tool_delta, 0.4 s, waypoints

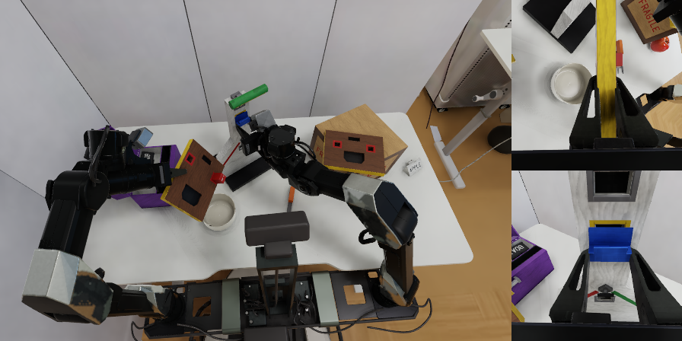R -40 571 494, -57 11 81, 82 0 58, 40. L -194 558 334, 58 64 50, 81 -53 -27, 16. Camera 829, -2 86 52, 100 2 0

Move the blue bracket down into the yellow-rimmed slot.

R489500501499496499514 L500499502500500499484
